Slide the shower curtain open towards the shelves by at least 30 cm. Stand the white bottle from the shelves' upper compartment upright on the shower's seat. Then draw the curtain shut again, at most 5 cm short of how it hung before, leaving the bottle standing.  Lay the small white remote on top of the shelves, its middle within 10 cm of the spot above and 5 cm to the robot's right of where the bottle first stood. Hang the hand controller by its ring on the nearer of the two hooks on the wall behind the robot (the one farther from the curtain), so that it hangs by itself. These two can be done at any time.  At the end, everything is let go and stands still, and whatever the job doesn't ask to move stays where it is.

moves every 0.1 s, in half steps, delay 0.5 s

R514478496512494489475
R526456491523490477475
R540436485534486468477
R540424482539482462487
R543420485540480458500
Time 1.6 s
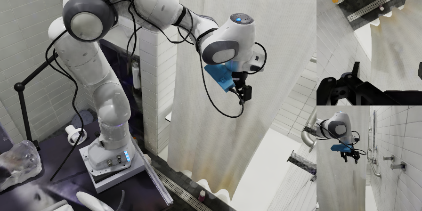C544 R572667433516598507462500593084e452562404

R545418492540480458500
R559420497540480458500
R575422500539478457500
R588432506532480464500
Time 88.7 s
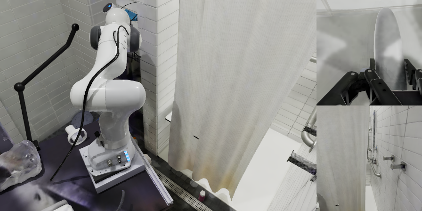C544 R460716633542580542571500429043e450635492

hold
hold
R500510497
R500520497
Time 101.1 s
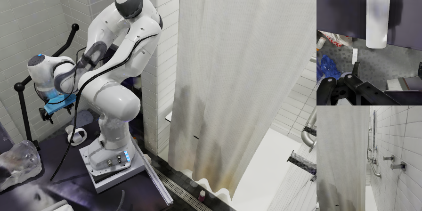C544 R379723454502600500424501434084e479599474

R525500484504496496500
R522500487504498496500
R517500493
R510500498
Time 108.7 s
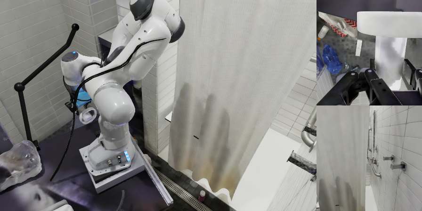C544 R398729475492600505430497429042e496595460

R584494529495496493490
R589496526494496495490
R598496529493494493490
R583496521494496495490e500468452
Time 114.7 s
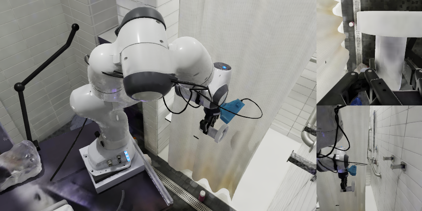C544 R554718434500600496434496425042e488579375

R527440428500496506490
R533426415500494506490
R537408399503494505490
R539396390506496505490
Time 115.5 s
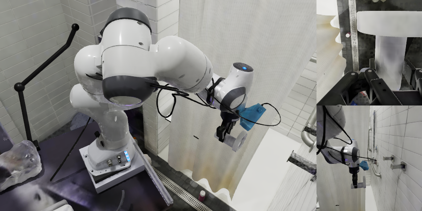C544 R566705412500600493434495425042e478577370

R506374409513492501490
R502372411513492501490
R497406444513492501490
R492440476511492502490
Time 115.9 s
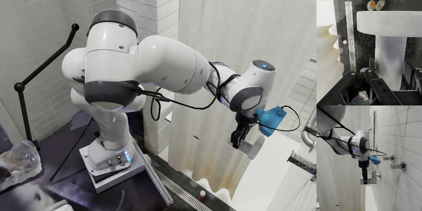C544 R574691394501600493434495425042e469577366

R488470505510492504490
R484484518507492504490
R484486518507492504490
R484486518507492504490
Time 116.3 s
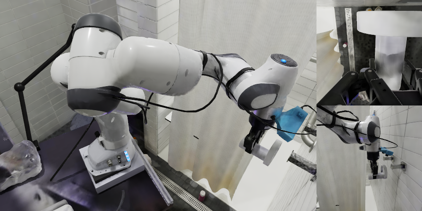C544 R577674378502600494434497425042e462578362

R487488512506494503490
R489492503
R493496499
R496500499
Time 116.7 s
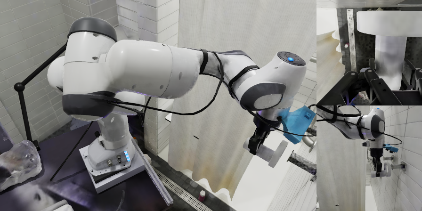C544 R578670375503600496434499425042e460579361

hold
R499504501
R500504503
hold
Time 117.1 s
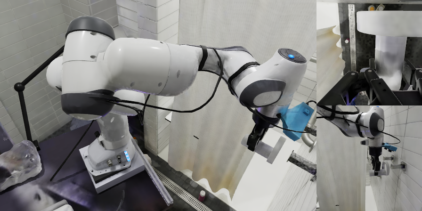C544 R576668377502600499436500423042e459579361

hold
hold
hold
R516500488
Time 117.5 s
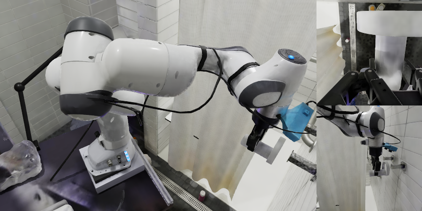C544 R576668376501600499437500423042e458579361

R530500476
R543500464
R556500456
R563498454
R567498455
R563500457491500495490
R560504457487500491490
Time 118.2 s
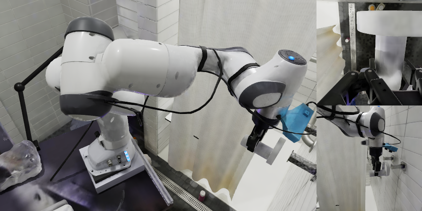C544 R576669376501600500436501423042e459579361

R553512459476498479490
R550520459467498468490
R540526464464500465490
R525528469464504468490
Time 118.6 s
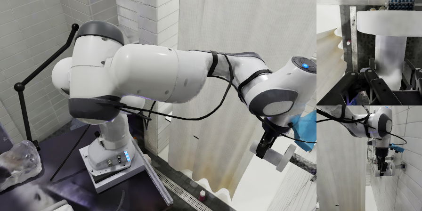C544 R583669370502600501436502423042e463580360

R515526471466504472490
R510518474473506482490
R509514475475506483490
R513510474475506483490
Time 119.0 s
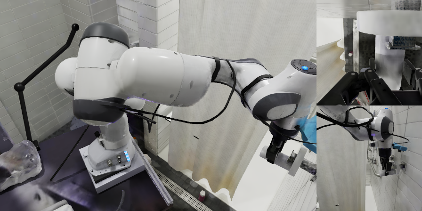C544 R590670366513599494437504422042e465581360

R514510472475504480490
R514512472475504480490
R511512475478504483490
R509506478482504487490
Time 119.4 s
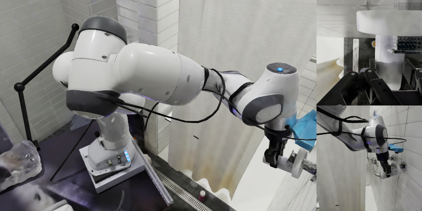C544 R593674364525596484438503422042e463578362

R506502481487504491490
R506498484490504493490
R505496486491504495490
R505496486491504495490
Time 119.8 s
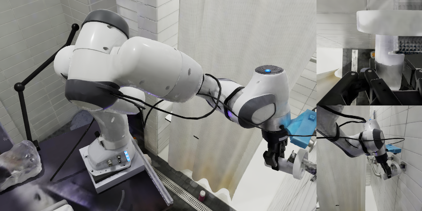C544 R594676363532592477438502422042e464576365

R506496487491504495490
R505498488493502496490
R504498493494502497490
R503500497
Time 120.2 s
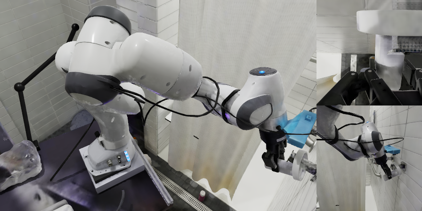C544 R595677362534590474437501422042e464575368

hold
hold
hold
R503500503
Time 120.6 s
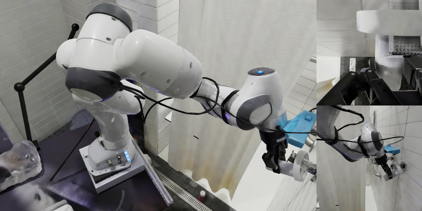C544 R595676360536589471436501423042e465574370

hold
hold
hold
R501500501503498500514
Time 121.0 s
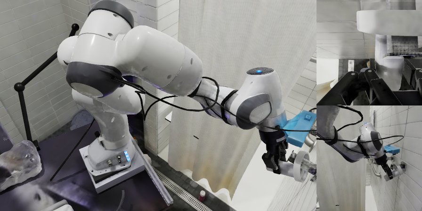C544 R595676360536588469436499423042e465573371

R501500501503500500513
R501500501503500500513
R501500501503500500507
hold
hold
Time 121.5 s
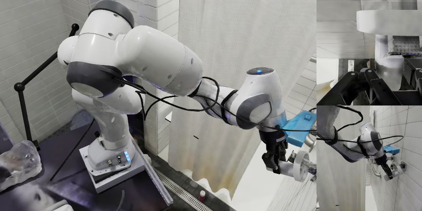C544 R595676360536588469436499423042e465573371

hold
hold
hold
hold
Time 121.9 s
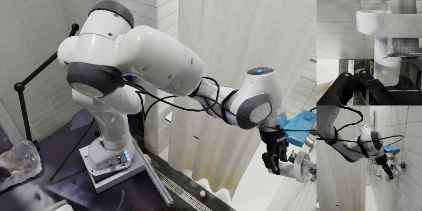C544 R595676360536588469436500423055e465573371

hold
R473468521499498501517
R446436543499498501517
R420410560499500501515
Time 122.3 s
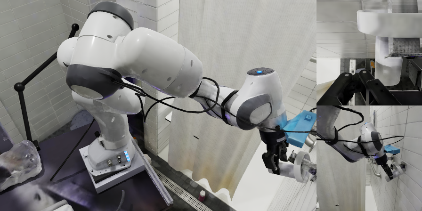C544 R595676360537588470436501423055e465573370

R400402566499500504506
R418436550e400522464
R441468530e431526460
R460496515506500503500
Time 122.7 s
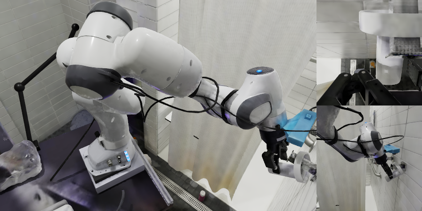C544 R595674362537588471436501423061e463573370

R472506504
R477508501
R482506500
R484504499
